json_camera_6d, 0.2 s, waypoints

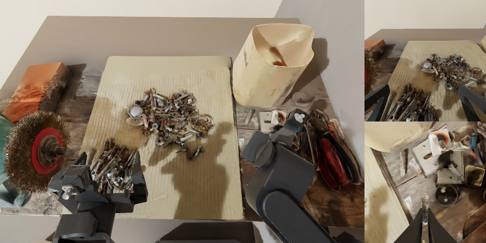R 195 63 481, 16 -8 98, 85 52 -10, 7. L -137 70 368, -3 -72 70, 100 -1 4, 99. Camera 507, 1 -42 -91
{"right": {"position": [0.195, 0.063, 0.481], "rotation": [0.499, -0.853, -0.155, 0.851, 0.516, -0.099], "gripper": 0.007}, "left": {"position": [-0.137, 0.070, 0.368], "rotation": [0.024, -0.696, -0.718, 0.999, -0.009, 0.041], "gripper": 0.099}}

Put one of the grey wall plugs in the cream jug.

{"right": {"position": [0.188, 0.007, 0.435], "rotation": [0.418, -0.881, -0.221, 0.899, 0.437, -0.042], "gripper": 0.002}, "left": {"position": [-0.137, 0.070, 0.368], "rotation": [0.024, -0.696, -0.718, 0.999, -0.009, 0.041], "gripper": 0.099}}
